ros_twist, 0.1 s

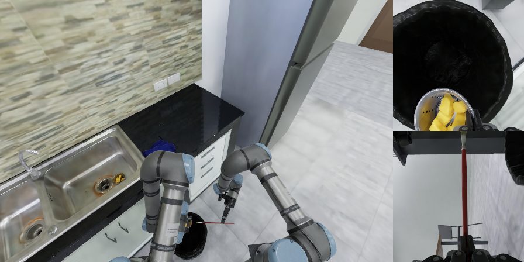R 264 -161 -385, -85 52 1, -1 0 -100, 5. L 284 117 -389, 3 10 -99, 3 99 11, 6. Camera -53 5 872, 68 -3 -73, -8 -100 -3

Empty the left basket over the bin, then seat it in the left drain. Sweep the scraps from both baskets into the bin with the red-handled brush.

right_twist: {linear: {x: 0.007, y: 0.051, z: 0.000}, angular: {x: 0.00, y: 0.00, z: 0.00}}
right_gripper: {position: 0.000}
left_twist: {linear: {x: -0.004, y: -0.006, z: 0.016}, angular: {x: 0.52, y: -0.41, z: 0.00}}
left_gripper: {position: 0.000}
